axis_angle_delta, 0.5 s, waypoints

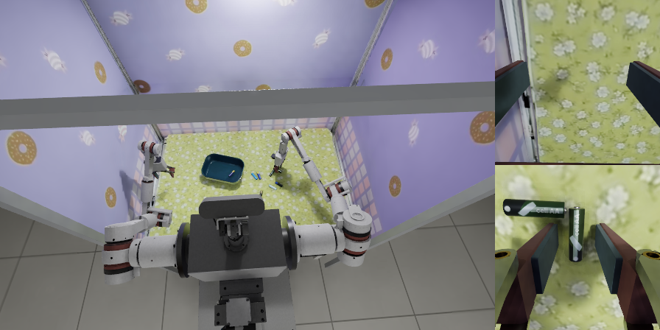R 525 -247 28, 1 0 -100, 81 -58 0, 32. L 477 399 108, 2 -2 -100, -1 -100 2, 78. Camera -162 -27 1298, 50 -3 -87, -7 -100 -1

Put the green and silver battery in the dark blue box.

right position: 0.0 -0.1 -0.9; rotation: -0.17 0.98 0.13 0.3; gripper: 3.3
left position: 0.0 0.0 0.0
